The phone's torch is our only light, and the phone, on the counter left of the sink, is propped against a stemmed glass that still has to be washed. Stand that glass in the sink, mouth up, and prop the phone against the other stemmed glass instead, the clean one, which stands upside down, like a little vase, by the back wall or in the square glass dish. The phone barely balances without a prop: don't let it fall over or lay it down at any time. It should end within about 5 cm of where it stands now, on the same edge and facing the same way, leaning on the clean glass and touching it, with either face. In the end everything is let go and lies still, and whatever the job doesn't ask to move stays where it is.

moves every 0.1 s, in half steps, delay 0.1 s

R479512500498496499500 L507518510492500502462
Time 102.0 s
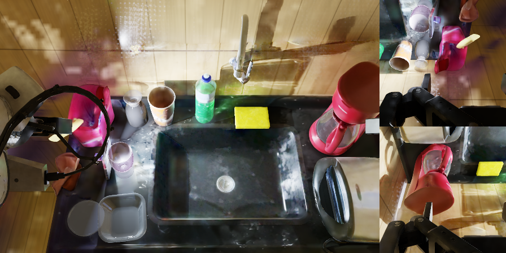C560 R601648332503587549400501503089e582608182 L431653333499589546400500499088e442607185

R459522501493492498500 L516536518485500504462
R420540502489484497500 L529568537473500508464
R388554503484478496500 L543592554462500511480
R366564503482476497500 L551608571454500513495
R357568503480476497500 L553614585451500516500
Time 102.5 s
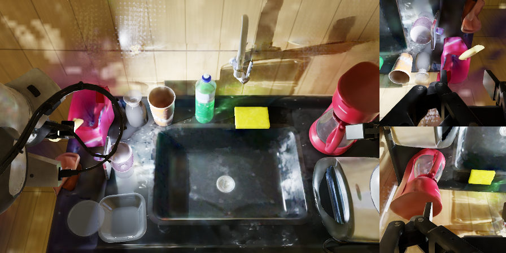C560 R591654332501590545400504494089e585606183 L435662334497593536400497500050e443600193

R357570503480476497500 L550616590449500517500
R358570505480476497500 L549618590449500517500
R359570507480478497500 L541622584456500515500
R357570509480478497500 L534624576466500512500
R357568509480478497500 L526616561479500508500
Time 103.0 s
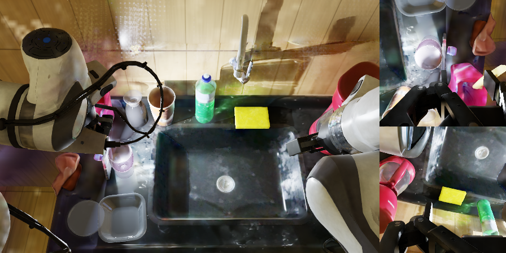C560 R566668331498594533403507476089e590598192 L444685345490599507401490503050e444582226

R354566513479478498500 L518608549490500507500
R352562515478476496500 L512588536497500505500
R349560518476476496500 L508572527
R346560523476478496500 L506552521
R346560527477478498500 L504540515
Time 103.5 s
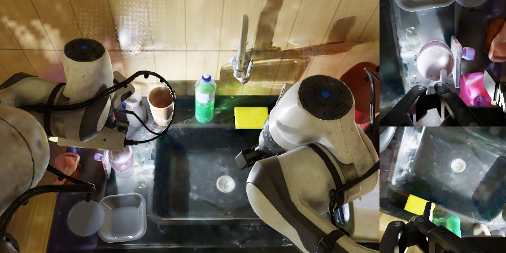C560 R542681331498598521409508458089e589587211 L447704352488599499401488504050e445580249

R346560536477478498500 L503524512
R347558539477478498500 L503512510
R359550544479480498500 L500506508
R368544548480482497500 L500502506
R390534546483484499500 L500502506
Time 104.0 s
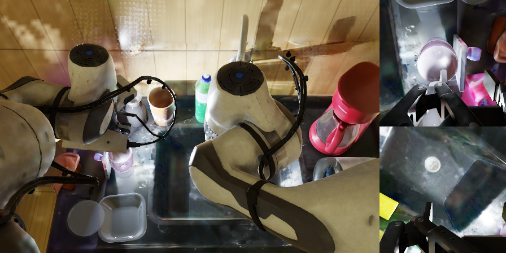C560 R517692335499600508417504444089e580580238 L448708352488599499401488504050e446580253

R408526543486486496500 L500502506
R433516534488490495500 L500502506
R448508527492492494500
R466500518495494495500
R480494512
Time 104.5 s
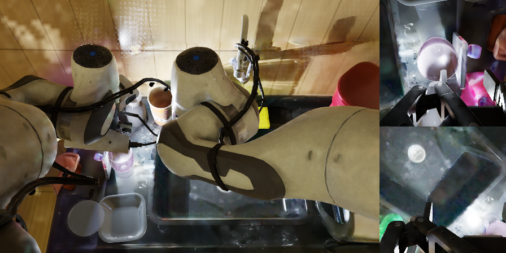C560 R503698342499600501422499437088e572581256 L448708353487599501401487504050e446580253

R491490505
R497488503
R496490501
R496490501
R496492501
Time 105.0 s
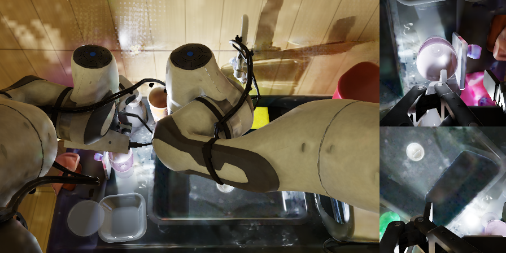C560 R502698342499600500423499436088e571582259 L448708353487599501401487503050e446580254

R496494501
hold
hold
hold
hold
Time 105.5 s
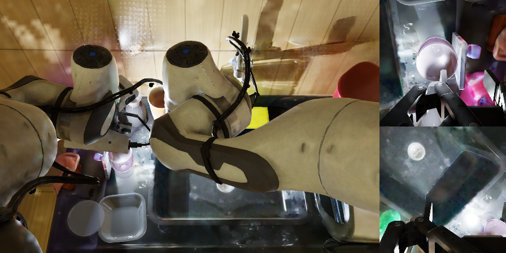C560 R501697342500600500423500436088e571582259 L448708353487599501401487503050e446580254

hold
hold
hold
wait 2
L498512501500500500486
L496524499499502498486
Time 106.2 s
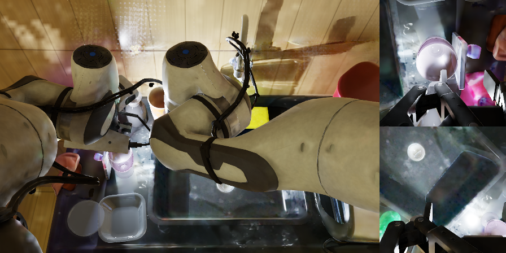C560 R501697342501600500423500436088e571582259 L448708353487599501401487503050e446580254

L494538500499502498487
L493550498
L492552494
L494548493
L494532493
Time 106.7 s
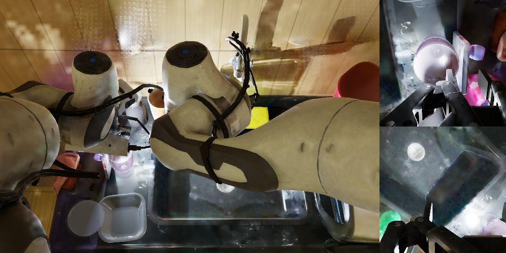C560 R501697342501600500423500436088e571582259 L447714354487599501401487504036e446580258

L496520493
L496508493
L496504493
L496502493
L496502493
L496502493
L496502495
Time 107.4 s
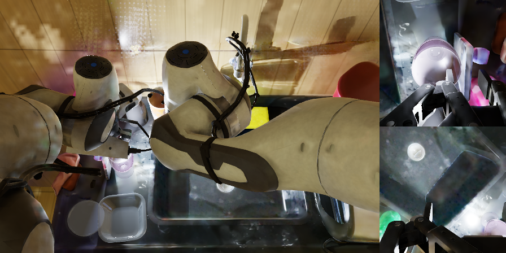C560 R501697342501600500423500436088e571582259 L447717354487599500401487505036e446581261

L496500495
hold
hold
L502496499
L504496499
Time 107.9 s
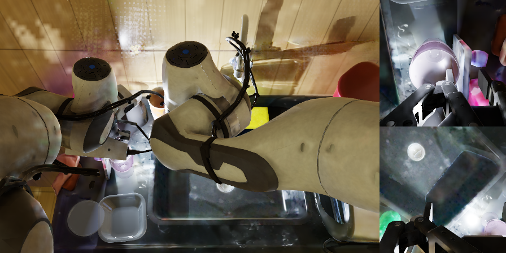C560 R501697342501600500423500436088e571582259 L446717353488599500401488504036e445581261

L504496499
L504496499
L504496499
L504496499
L502496499
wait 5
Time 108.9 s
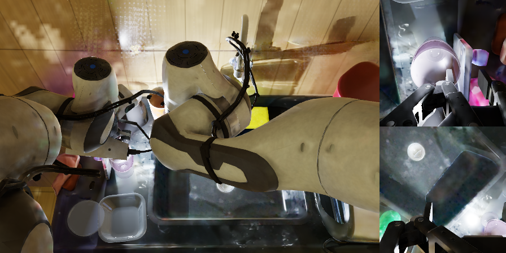C560 R501697343500600500423500436088e571582259 L446717354488599501401488504036e445581260

hold
L501502496
L501502496498500499463
L499500498498500499463
L499500498499500498466
L501500498499500498481
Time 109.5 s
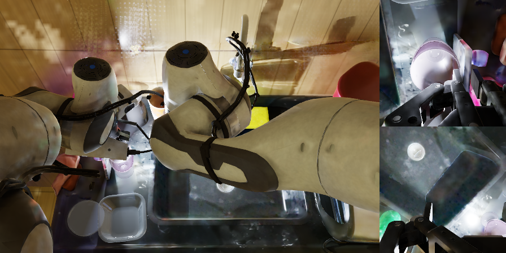C560 R501697343500600500423500436088e571582259 L446717353488599501401488504014e445581260

L502500499499502498491
L502500499499502498491
L502500499499502498491
hold
hold
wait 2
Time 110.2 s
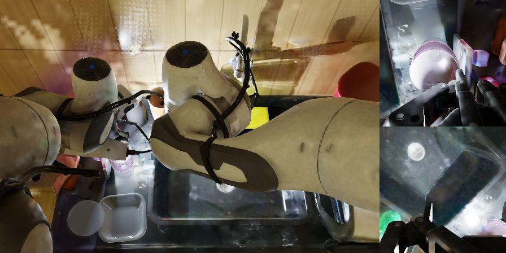C560 R501697343500600500423500436088e571582259 L446717353488599501401488505009e445581260

L500480500
L498458499
L490420501
L485386504
R481504505 L466362499
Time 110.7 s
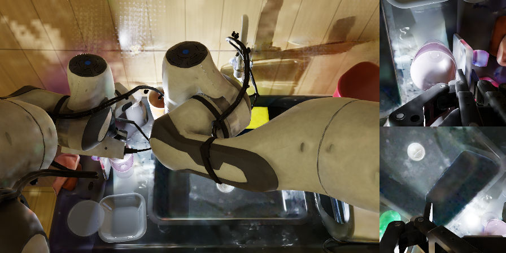C560 R501697343500600500423500436088e571582259 L445713352489599499401489505009e445580256

R457510510 L450354491
R418518519 L419382471
R386524524 L395414453
R361532531 L377450441
R350536536 L366474432
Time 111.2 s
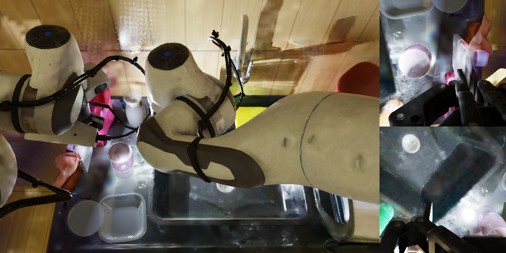C560 R492699344501600501423501436088e567584265 L434691348490599500401490506009e444580238

R351540538 L371486433
R357542539 L378488437500498508491
R376548533 L392486448501498510491
R394554530 L404484457501500512491
R422556524 L420484469501500512491
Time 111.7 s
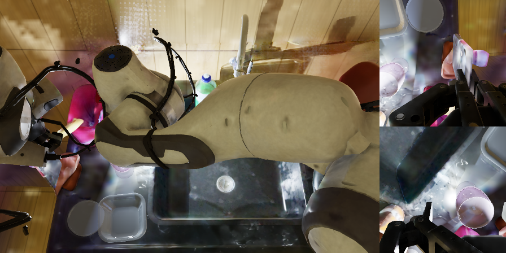C560 R466706349499600501423500436088e556595281 L415690336493600500400493505009e443582227

R442556523 L433484475501500512491
R463548517 L450486485501500510491
R477538513 L460486493499500511491
R488520510 L468488497499500511491
R496506507 L468488499499498513491
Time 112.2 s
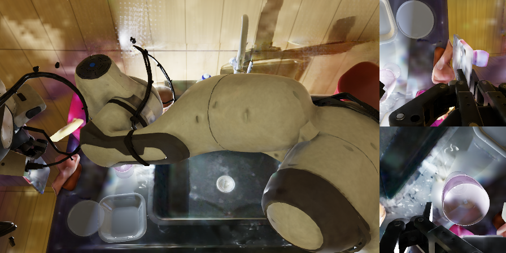C560 R456717352499600499423499436088e548604290 L409690332493600501400493505009e443583223

R500498506 L468488499499498513491
R501494504 L468488499499498513491
R503496503 L473488501501498510491
R502496501 L482488503500496506491
R504498501 L491490507
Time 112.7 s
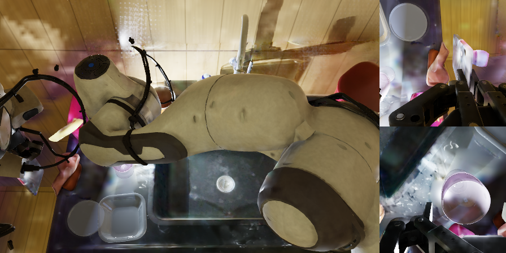C560 R455717353499600499423499436088e547605290 L406689331490599500401490506009e443583223

L498494507
L501498504
hold
hold
hold
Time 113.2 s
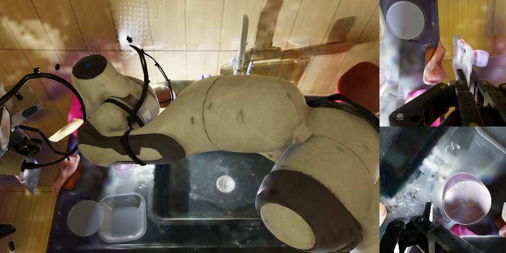C560 R455717353501600500423500436088e547605290 L405688332488599500401488504009e444583223

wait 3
R498518501
R496538501
R494558502
R491572505
R487568506
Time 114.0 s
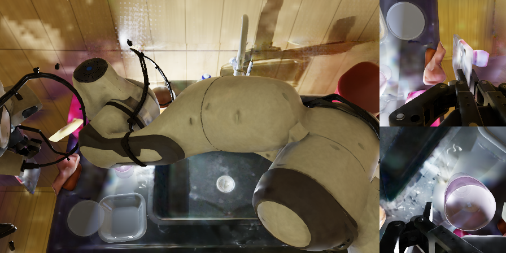C560 R456721352502600499423501436088e546607291 L405688332488599500401488504009e444583223

R485558506
R486534508
R488516508
R490504507
R491498505
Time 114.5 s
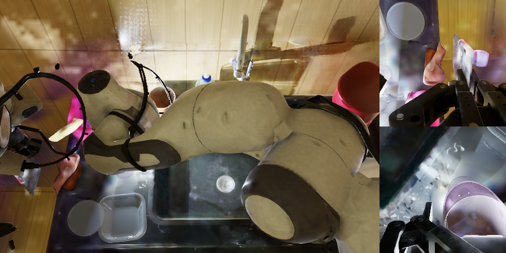C560 R456730353502600499423501436088e544611294 L405688332488599500401488504009e444583223

R491500505503500503460
R493500504503500503460
R494502502503500503460
R498502501501500502460
R500502500501500502460
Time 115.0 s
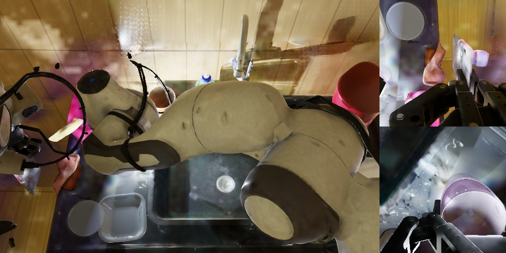C560 R454729353501600500423500436068e543611293 L405688332488599499401488504009e444582224

R502502499500500500460
R502502499500500500460
R501502498
R501502498
R501502498
R501502498
R503480497
R503458497
R530438496
R555420495
R602426492
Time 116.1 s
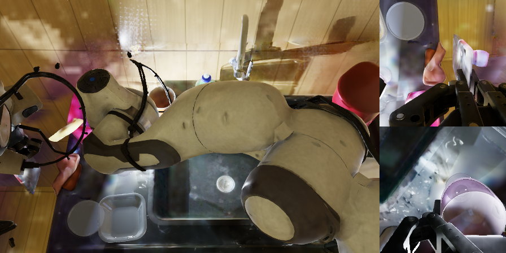C560 R454728354500600501423501437068e544609293 L405688332488599499401488504009e444582224

R639440483
R663456474
R668468471
R665476467
R660480465
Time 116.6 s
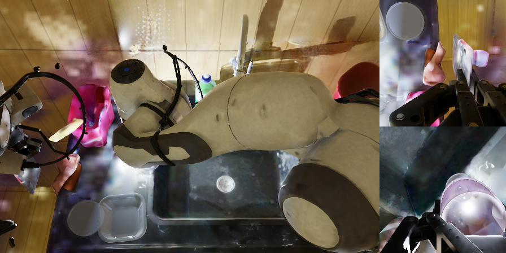C560 R477723356502600501422502437068e555599288 L405688332488599499401488504009e444582224

R646506467
R632530469
R598564472
R566590477
R532596482
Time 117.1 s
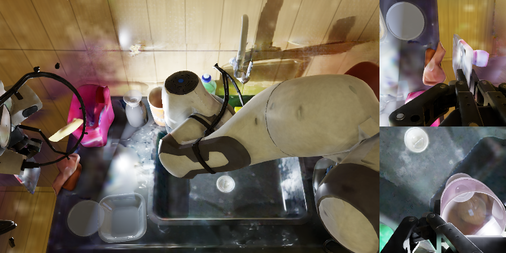C560 R501730353502600501422502438068e563593284 L405688332488599499401488504009e444582224

R510598491
R500588500
R495576504
R492556509
R491536511
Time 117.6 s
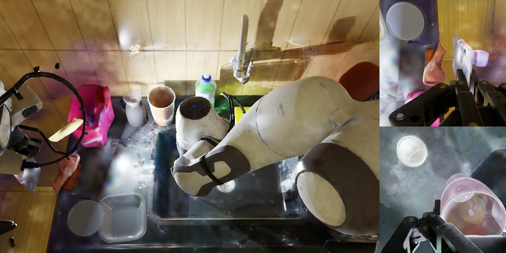C560 R505749349500600499423500436068e561599292 L405688332488599499401488505009e444582224

R490514515
R490500517
R490492517
R492488515
R491490513
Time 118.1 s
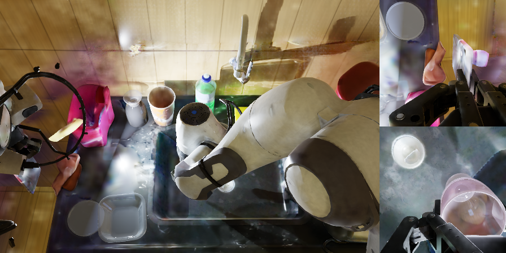C560 R505753350500600499423500436068e559602295 L405688332488599500401488505009e444582224

R493490512
R494492510
R498494507
R501496502
hold
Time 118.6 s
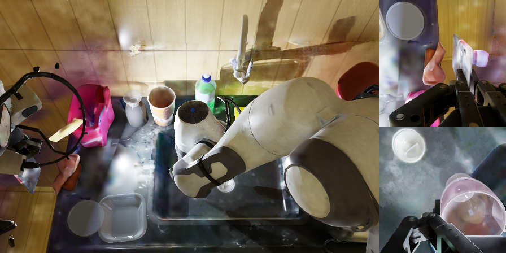C560 R504752351500600500423500436068e559602295 L405688332488599500401488504009e444582224

R503500497
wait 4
R500504500
R500508500
R500514500
R500518500
